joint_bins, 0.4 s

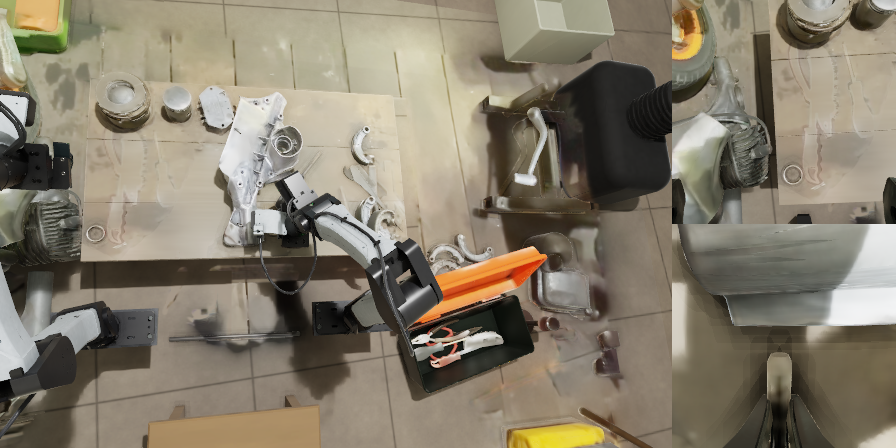R joints 32 93 45 -35 -12 -57, 212 -104 260, -1 25 -97, 100 0 -1, 11. L joints 12 78 99 -85 5 12, 276 321 563, 46 0 -89, -3 -100 -2, 97. Camera 28 21 1278, 19 -25 -95, -4 -97 24

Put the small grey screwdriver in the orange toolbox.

128 115 148 93 128 128 0 128 128 128 128 128 128 251
